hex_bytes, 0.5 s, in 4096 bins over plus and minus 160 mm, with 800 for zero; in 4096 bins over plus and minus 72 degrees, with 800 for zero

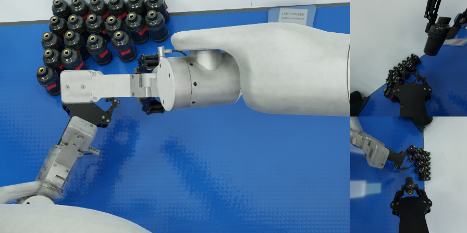R -187 683 407, -47 75 46, 1 -51 86, 39. L -296 772 464, 34 3 94, 81 50 -31, 39. Camera 861, -17 88 44, 98 19 0

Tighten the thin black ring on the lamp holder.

7FD7EE8527A67DA7FBFFF93391987F82E83D88FFFF
